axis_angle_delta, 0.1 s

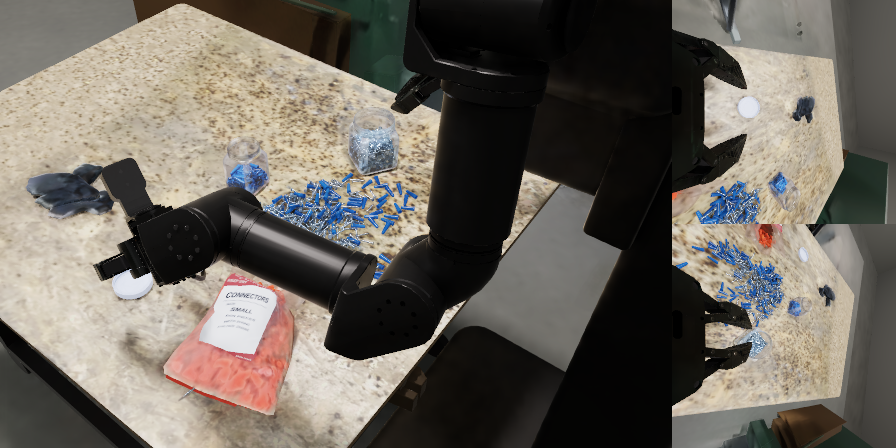R 338 -166 180, 63 19 -75, 30 -95 2, 28. L 486 366 118, 69 -21 -69, -28 -96 0, 85. Camera -206 730 898, 43 -56 -71, -79 -61 0

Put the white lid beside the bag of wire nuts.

right position: -0.3 1.6 -0.5; rotation: -0.33 0.57 0.75 5.2; gripper: 2.7
left position: 0.9 0.6 -2.7; rotation: 0.39 0.91 -0.16 2.9; gripper: 8.6
